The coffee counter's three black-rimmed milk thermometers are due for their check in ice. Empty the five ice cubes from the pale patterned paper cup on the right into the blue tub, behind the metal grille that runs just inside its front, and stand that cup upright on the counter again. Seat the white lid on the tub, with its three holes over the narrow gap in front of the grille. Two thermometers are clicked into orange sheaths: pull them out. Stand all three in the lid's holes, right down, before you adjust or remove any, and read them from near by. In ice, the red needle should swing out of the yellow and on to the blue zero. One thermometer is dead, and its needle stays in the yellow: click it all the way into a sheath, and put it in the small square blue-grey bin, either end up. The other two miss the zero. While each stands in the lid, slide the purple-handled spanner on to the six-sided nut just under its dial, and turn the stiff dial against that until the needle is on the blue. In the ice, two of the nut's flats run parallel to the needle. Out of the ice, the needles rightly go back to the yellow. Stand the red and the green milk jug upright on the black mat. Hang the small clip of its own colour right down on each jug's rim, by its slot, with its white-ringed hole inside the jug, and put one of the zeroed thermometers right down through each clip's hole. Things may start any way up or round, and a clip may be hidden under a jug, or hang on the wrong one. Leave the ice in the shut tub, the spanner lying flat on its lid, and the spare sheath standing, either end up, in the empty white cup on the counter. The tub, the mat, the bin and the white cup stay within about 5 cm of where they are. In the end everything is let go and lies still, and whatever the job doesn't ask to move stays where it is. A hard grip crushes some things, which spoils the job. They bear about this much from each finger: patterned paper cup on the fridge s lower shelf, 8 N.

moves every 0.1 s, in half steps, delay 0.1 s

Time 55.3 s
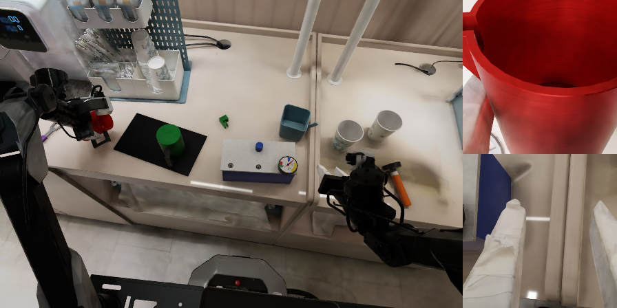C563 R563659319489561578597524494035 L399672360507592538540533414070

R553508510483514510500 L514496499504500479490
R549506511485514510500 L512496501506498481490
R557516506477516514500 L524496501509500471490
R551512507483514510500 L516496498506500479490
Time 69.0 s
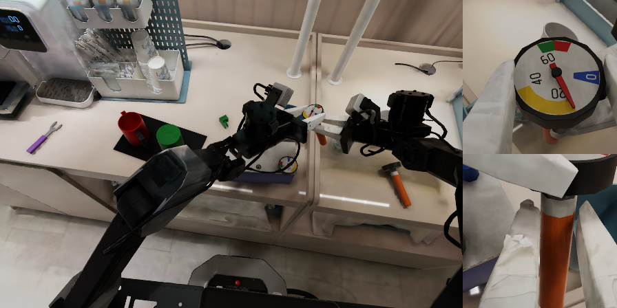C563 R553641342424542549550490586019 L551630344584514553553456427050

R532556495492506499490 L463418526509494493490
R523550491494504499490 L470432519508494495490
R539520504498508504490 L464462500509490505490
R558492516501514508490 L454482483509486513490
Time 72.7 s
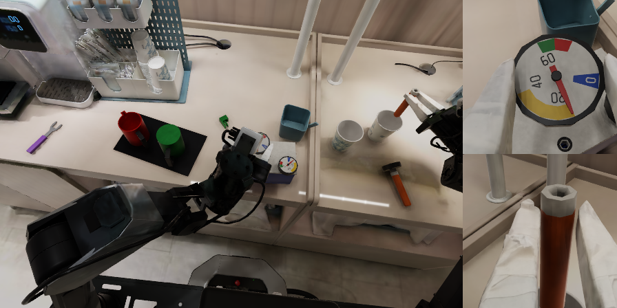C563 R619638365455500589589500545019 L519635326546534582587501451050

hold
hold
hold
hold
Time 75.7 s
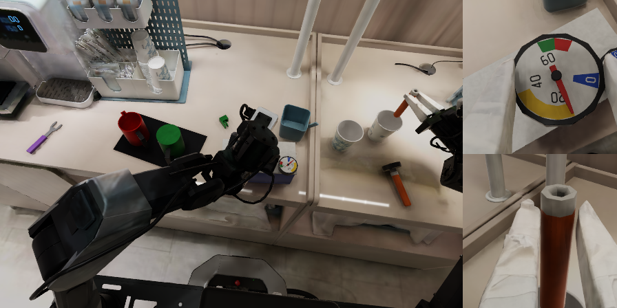C563 R619638365455500590590500545019 L521635325539561569586503450050

L504502496
L504506496
L504512496
L502514496
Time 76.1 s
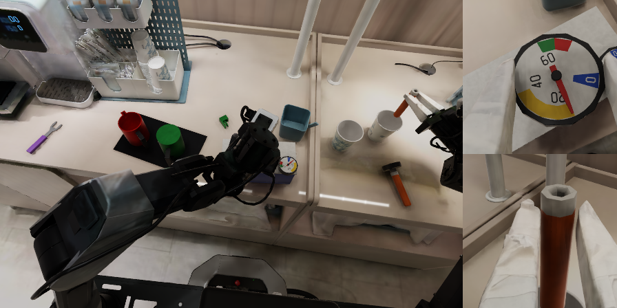C563 R619638365455500590590500545019 L521636325539560570586503450050

L498514496
L494508499
L497504494
L503504490
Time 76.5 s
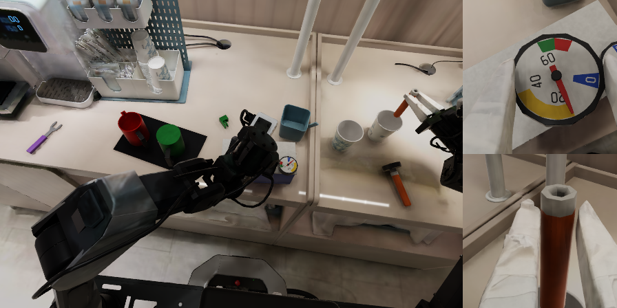C563 R619638365455500590590500545019 L521639325539561569586503450050

L507504491
L510504495
L508504501
L507506505
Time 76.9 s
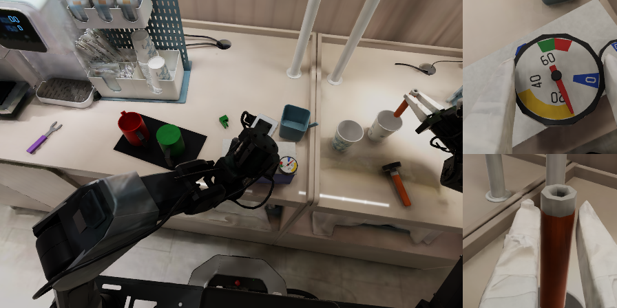C563 R619638365455500590590500545019 L521639324538561570586503450050

L501504506
L497502506
L492500503
L490500499
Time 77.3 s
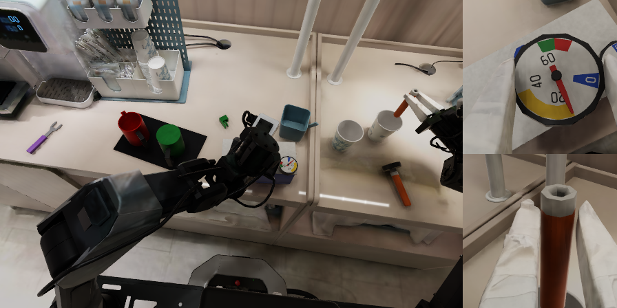C563 R619638365455500590590500545019 L521640325539561569586503449050

L496504496
L502502496
L503502494
L504508496
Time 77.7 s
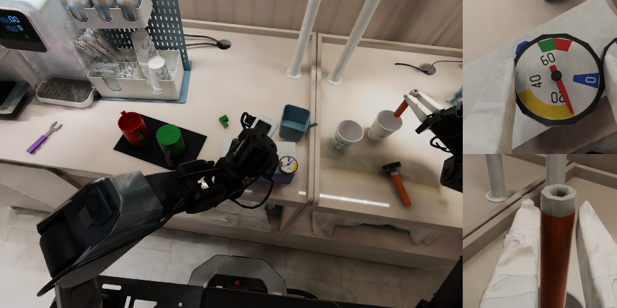C563 R619638365455500590590500545019 L521641325539561569586503450050

L502512496
L502516496
L502518496
L500512498
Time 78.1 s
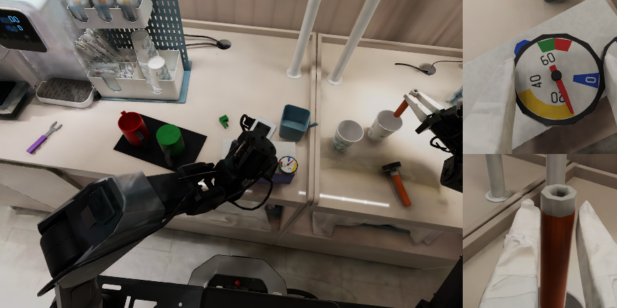C563 R619638365455500590590500545019 L521643325539560570586502450050

L500506498
hold
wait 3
R498500496502484500490 L502518498
R493498493506468501490 L502538498
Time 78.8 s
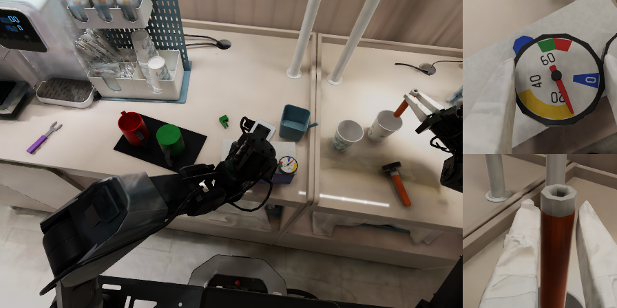C563 R618638365451499587587500549019 L521644325539560570586502450050

R501504494506468503490 L500554498
R504510496508472501490 L498560498
R502528498506482499490 L498554498
R502548500504492498490 L498550498
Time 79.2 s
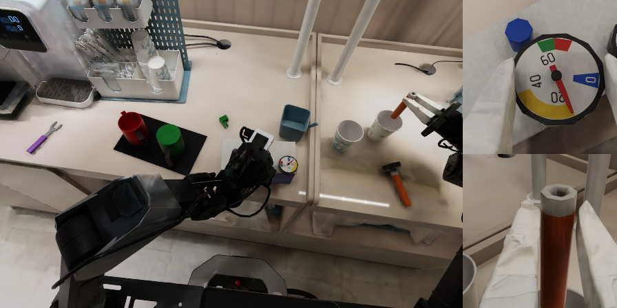C563 R617641363435495576576499565019 L521654325539560570586502450050

R502564500 L500540498
R502572500 L500534498
R502568500 L500520500
R502562498 L498510500
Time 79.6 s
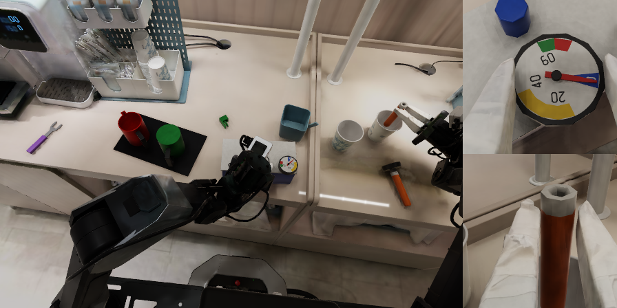C563 R617654363434496575575499566019 L521660325539560570586502450050

R502548498 L500502500500500502514
R502538500 L500500500500500502513
R500518500 L500502498500500502511
R500504500
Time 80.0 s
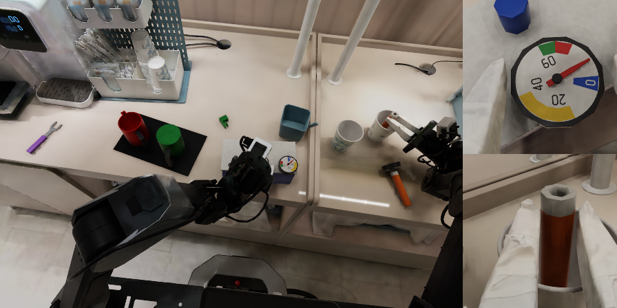C563 R617663363434496575575500566019 L521660325538560570586503450061

R502496500502500500516 L497474492
R500496500502500500516 L495444487
R500496500502500500512 L498416484
L503430490503500494500
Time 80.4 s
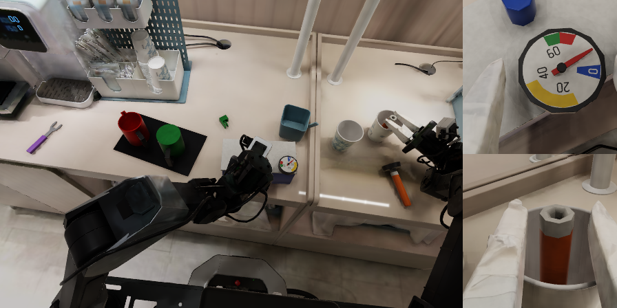C563 R617662363434495575575500566033 L519654323537562569586505450062

L501468494
L502496496
R500470498 L500504496
R500440498498500498500 L502502496
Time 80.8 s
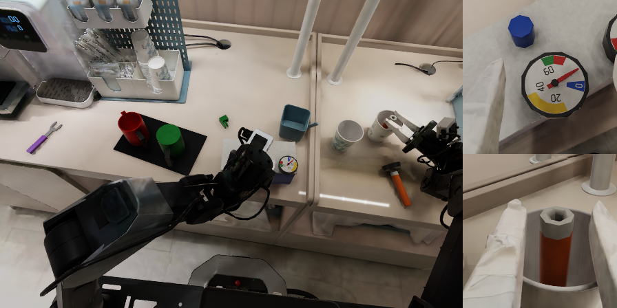C563 R617661363434495575575500566033 L520649323538560570587503450062

R502430498 L502502496
R503448492493504495500 L502502496
R502478484485506492500
R502502478475508493500
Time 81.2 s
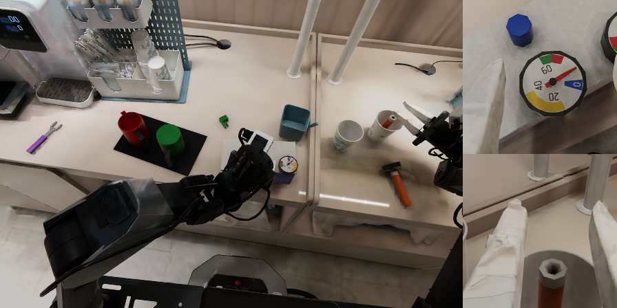C563 R618651362435500576576498565033 L520649322538560570587503450062

R503510475473508493500
R503512474473508493500
R503514474471508491500
R501516472469510489500
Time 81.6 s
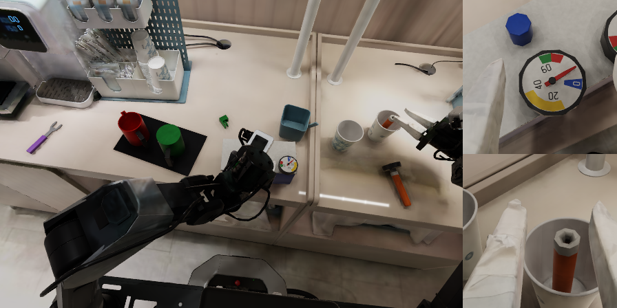C563 R618654357440520578580504560033 L520649322538560570587503450062

R499512472468510487500
R499510470468508485500
R501512468468510485500
R499514468468510485500
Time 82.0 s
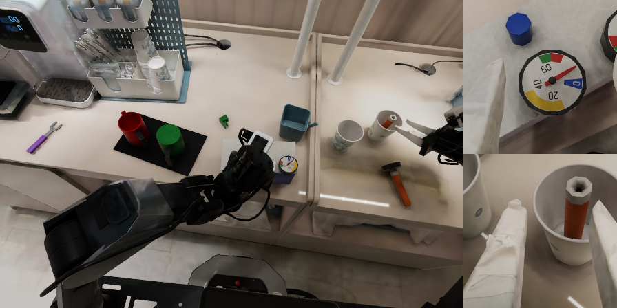C563 R620658351451544575585508552033 L520649322538560570587503450062

R497514468466508486500
R499514468466508486500
R499514468468510483500
R499514468468510483500
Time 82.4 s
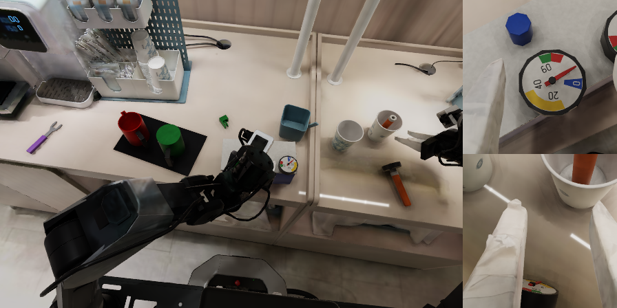C563 R621662345463566565590509543033 L520649322538560570587503450062

R497514468466508486500
R499516468466508486500
R499518468466510486500
R497518468466510486500
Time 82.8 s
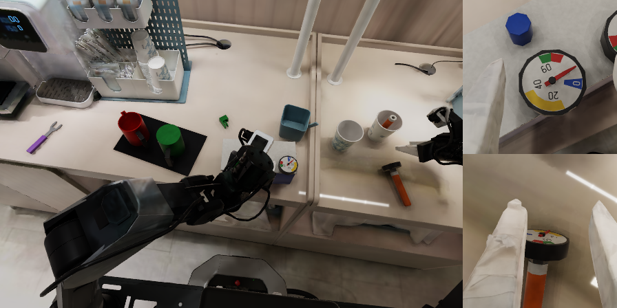C563 R622665338476584549594508534033 L520649322538560570587503450062

R497516468468508485500
R496510482481504492500
R496512482483504492500
R502514480479506490500
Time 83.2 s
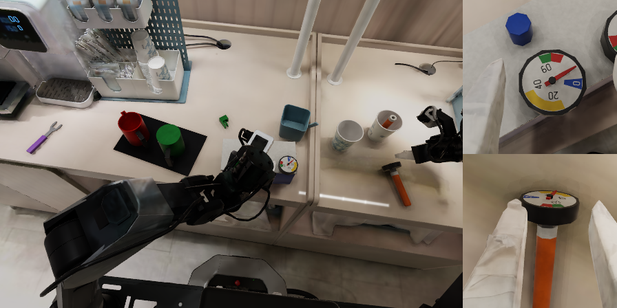C563 R622667333486592536596504527033 L520649322538560570587503450062

R496512480479504492500
R497508490487502495500
R497506490489502495500
R500508486487504493500
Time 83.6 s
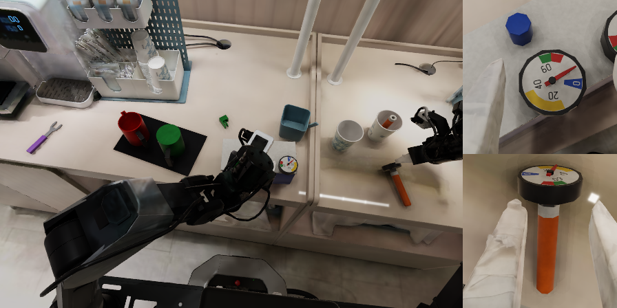C563 R622669330490596526597503525033 L520649322538560570587503450062

R496510484485504494500
R497510486485504494500
R497510486485502496500
R497506492492500497500
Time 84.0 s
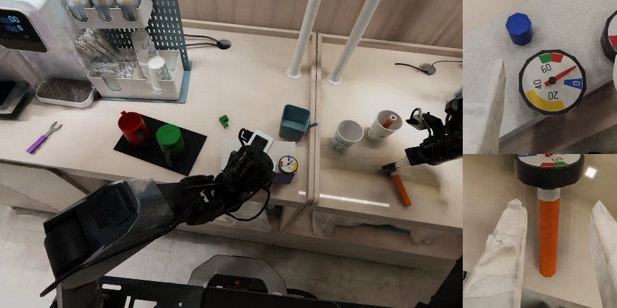C563 R622671327496599517598500521033 L520649322538560570587503450062

R500504498
hold
hold
R498502496
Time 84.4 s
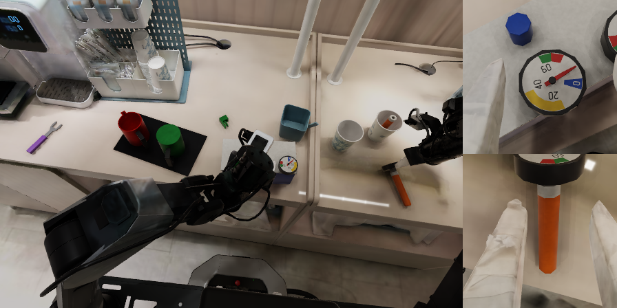C563 R622671327497599516598500521033 L520649322538560570587503450062

R498502496
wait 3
R502524484 L508476515502506484509
R507546471500498502500 L517454528505512469509
R505558469 L514438541508512463505
R505558475 L515430543508512461500
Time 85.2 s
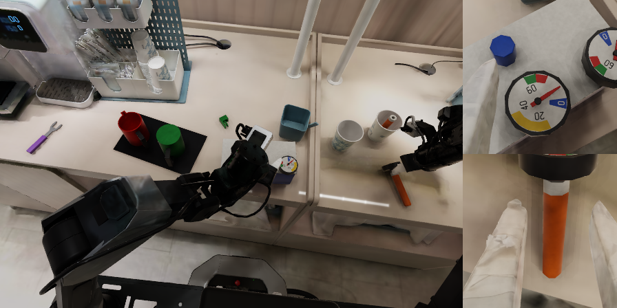C563 R622678323496599515597501522033 L524644325553552567582490443070

R501548490 L514430541508512461500
R498540500 L515432543508510463500
R500522504 L515434543508510463500
R500510502 L516434540510512463500
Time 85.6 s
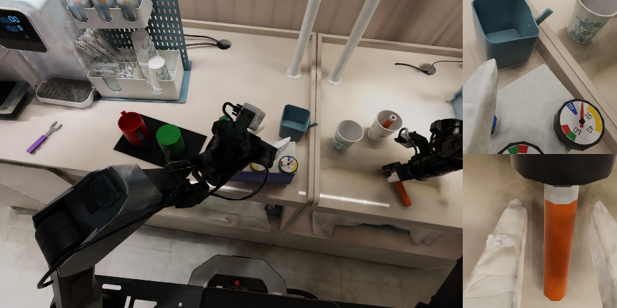C563 R622686322496599514597501522033 L529630332571532563570471435070

R500500502502500500467 L516440540508512465500
R500498504502500500467 L516440540508512463500
R500498502502500500482 L507462529506506477500
R502498502502500500484 L498488516504500496500
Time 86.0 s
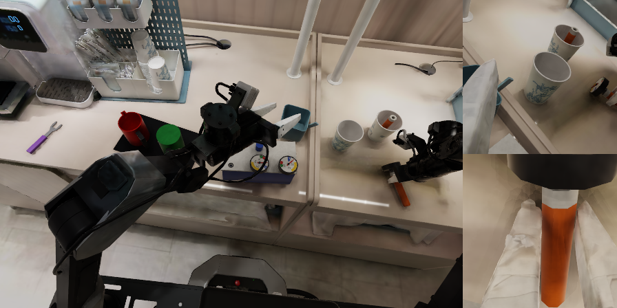C563 R622686322496599514597501522017 L532620338581511558557460428070

R502498502502500500484 L498496504
R500498502500500500484 L498494502
R494468505502498502490 L498494502
R488440505504498502490 L498494502
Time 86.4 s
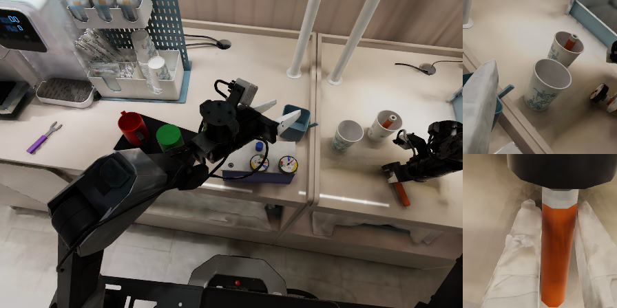C563 R622685322495599514597502522017 L532620339581512558557460428070

R491432507506498499490 L498496502
R471440513514494502490
R447454516519488506490
R443460512519488506490
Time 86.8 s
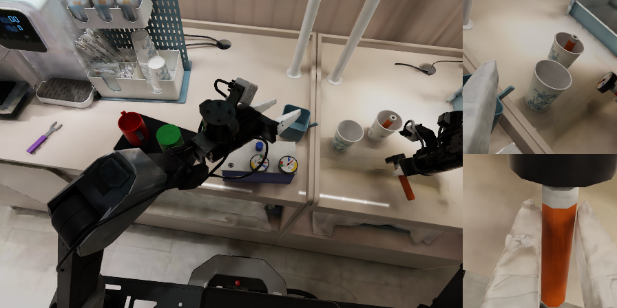C563 R617674324492597522596502526017 L532619339581512558557460428070

R441464512521488506490
R439466513521488506490
R433466513523486508490
R457478509515492504490
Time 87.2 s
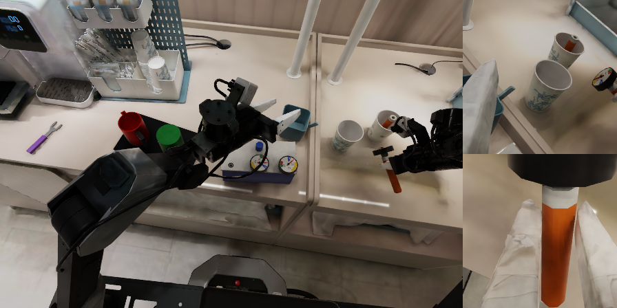C563 R604667327485592535594502535018 L532619339581512558557461428070

R459478508512492503490
R445472514519488506490
R433462515523486508490
R457474509515492504490
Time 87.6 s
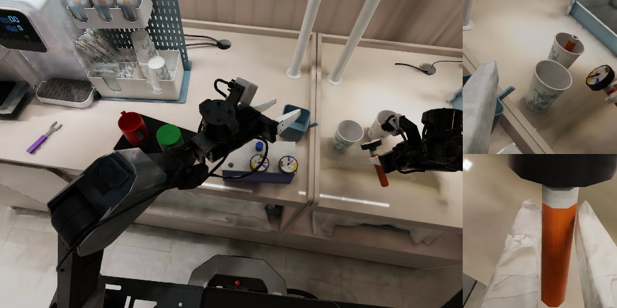C563 R594662329479587545591501542018 L532619339581512558557461428070

R459476508515492504490
R445472512521488506490
R433464515525486507490
R457476509515492504490
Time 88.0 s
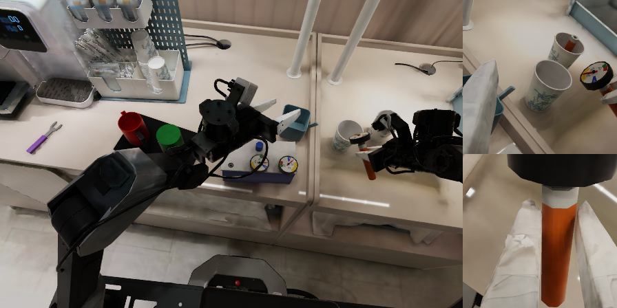C563 R584656332472580554588498548018 L532619339581512558557461428070

R459478508515492504490
R445472512519488506490
R431462515523484508490
R455474509515490504490
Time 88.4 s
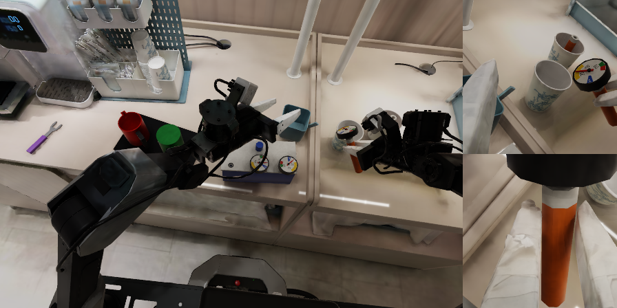C563 R574651334465572560584496554018 L532619339581512558557461428070

R459476508515492504490
R445470512521490506490
R431462515525486507490
R454476507515490504490
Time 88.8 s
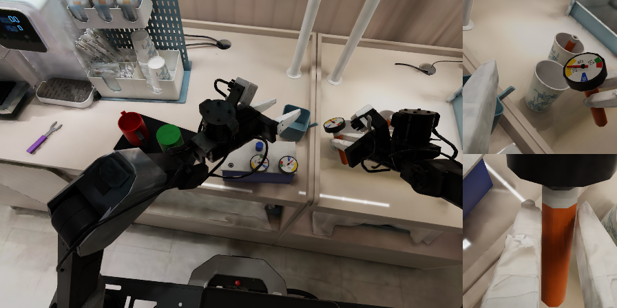C563 R564646336458563566580492559018 L532619339581512558557461428070

R457478509515492504490
R445470514519490506490
R435468515521486508490
R457480509515490504490
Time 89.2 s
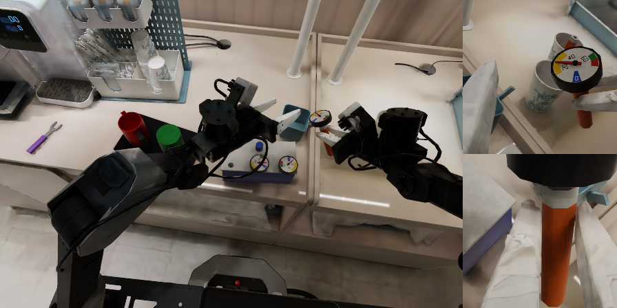C563 R556642338452555569577488563018 L532619339581512558557461428070

R467484508512494503490
R467484508511494505490
R467482508511494505490
R475486507510494503490
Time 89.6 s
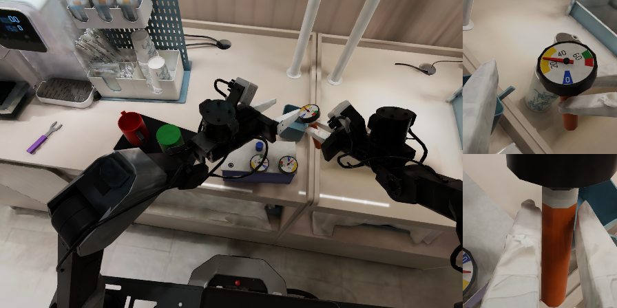C563 R548638340447547571574485566018 L532619339581512558557461428070

R479488506508496503490
R482490504506496501490
R484492504506496501490
R485490506506498501490
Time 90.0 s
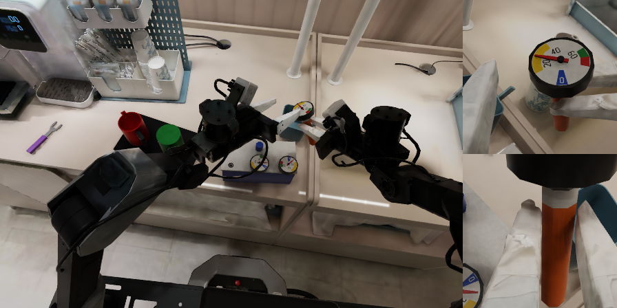C563 R545636341444543571572483567018 L532619339581512558557461428070

R484490504506498501490
R484490504506496501490
R490492505
R496496502
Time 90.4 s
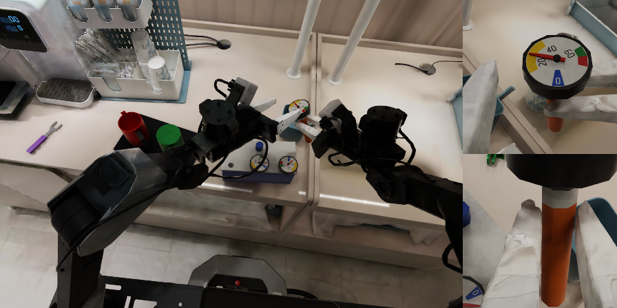C563 R543635341443541571571482568018 L532619339581512558557461428070

R496494502
R496494502
R498494502
R498496502
R498496502
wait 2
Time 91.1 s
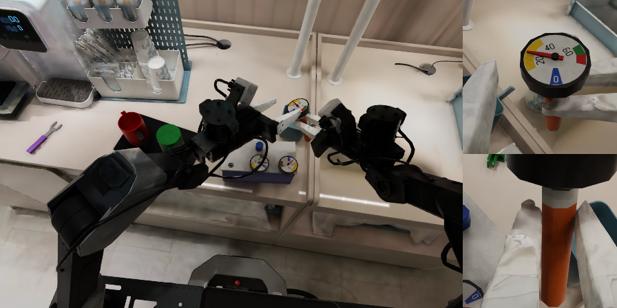C563 R542635342443540571571482568018 L532619339581512558557461428070

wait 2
L523518504500504498500
L547536509500506496500
L539542508
L537536508
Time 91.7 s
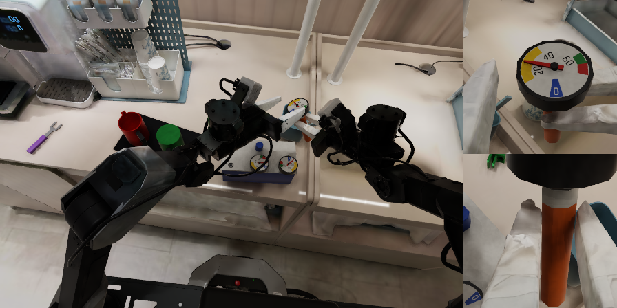C563 R542635342443540571571481568018 L537624341582510556555460427070

L536516514
L527504509500500500460
L512508501498500502460
L506506497498500500460
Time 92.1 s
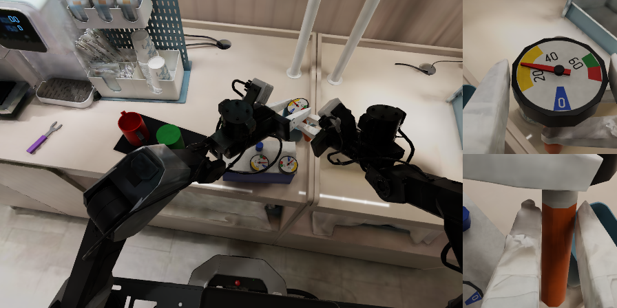C563 R542635342443540571571482568018 L541625343582510556555460427050

L504506498498500500460
L504506498498500500460
L504506498498500500460
R504502500 L500500498
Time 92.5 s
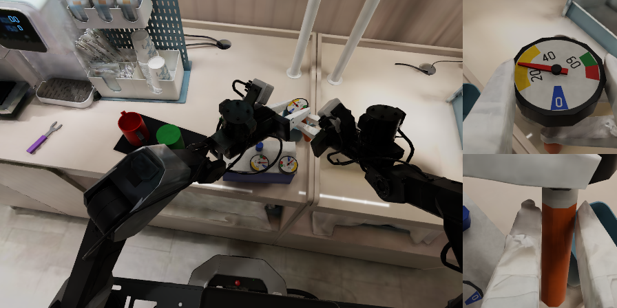C563 R542635342443540571571482568018 L541625343582510556555460427050

R506506499 L498494500
R508512497 L494488501
R508516495 L490480503
R512526495 L488470503
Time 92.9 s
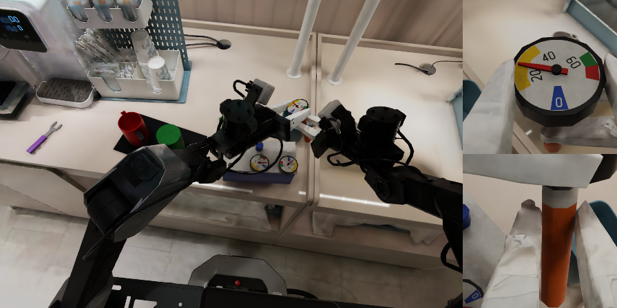C563 R542636341442539571571481568018 L541625343582512555555460427050

R517534494 L483458508
R522542496 L477446511506500495490
R526552495494504497490 L472434517507498493490
R530562495492506497490 L468424520507494493490
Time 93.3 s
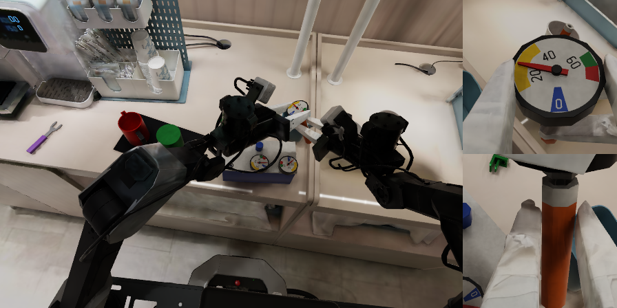C563 R544639340441537572571480568018 L540622343583514553554459426050

R523554491494502499490 L471432515506496495490
R517546490 L479446508
R517544492 L481450508
R512534495 L459474494507492505490
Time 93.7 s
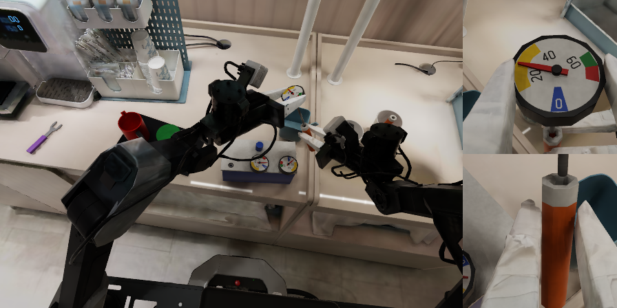C563 R548646339442538572571481568018 L536614345583513555555459427050

R508522495 L440498482510484515490
R504512496 L439508476508484515490
R504508498 L441510474506486515490
R504508498 L437514473506484517490
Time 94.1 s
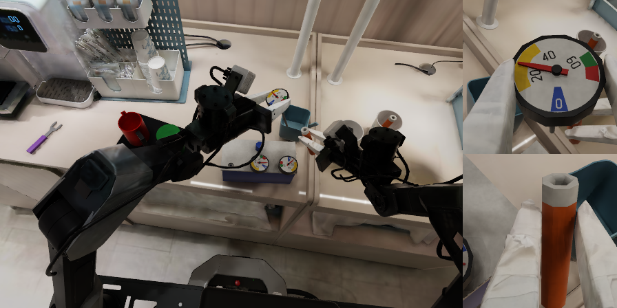C563 R548649339442539572571481568018 L525617341574520564567470432050

R504508498 L445508474506486515490
R502506498 L445508472508486515490
R502506498 L438514470508484517490
R500504500 L445512472505488513490
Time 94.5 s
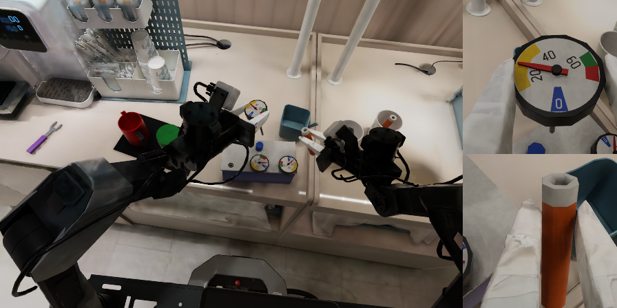C563 R548649339442539572571481568018 L513623337563528573578482440050

L447510472506488515490
L443512474508484517490
L447510474507486513490
L461514474505490512490
